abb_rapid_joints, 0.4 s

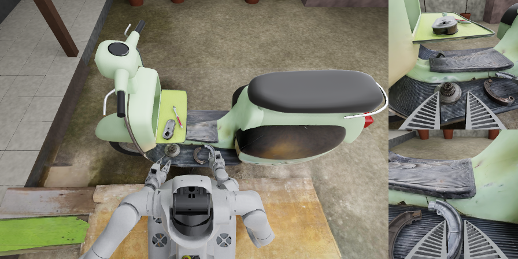R joints -75 -24 -19 -120 26 -31 -27, 485 -157 57, 81 5 -58, 8 -100 2, 27. L joints 115 36 -3 -153 -27 22 18, 353 167 203, 84 -22 -50, -25 -97 1, 44. Camera -185 -4 1423, 54 -1 -84, -1 -100 1
T_ROB_R: MoveAbsJ [-74.7,-24.4,-19.3,-120.4,26.2,-31.5,-26.8], vmax, fine, tool0;
T_ROB_R: g_MoveTo 27.2;
T_ROB_L: MoveAbsJ [114.9,36.3,-3.4,-152.6,-27.0,22.0,17.8], vmax, fine, tool0;
T_ROB_L: g_MoveTo 43.9;

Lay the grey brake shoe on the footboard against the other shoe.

T_ROB_R: MoveAbsJ [-73.5,-24.1,-21.2,-114.3,24.6,-25.9,-24.3], vmax, fine, tool0;
T_ROB_R: g_MoveTo 0.0;
T_ROB_L: g_MoveTo 44.5;
